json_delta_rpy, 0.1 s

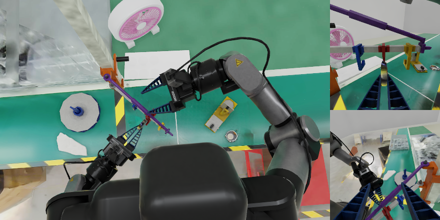R 301 40 316, -26 92 -28, 96 23 -13, 61. L 238 91 138, 71 -70 -2, -70 -71 2, 11. Camera 129 3 1147, 17 -1 -99, -8 -100 0

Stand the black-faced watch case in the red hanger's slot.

{"left": {"position": {"x": 2.7, "y": -2.1, "z": -0.8}, "rotation": {"roll": 0.2, "pitch": 0.1, "yaw": 0.6}, "grip": 0.00}}
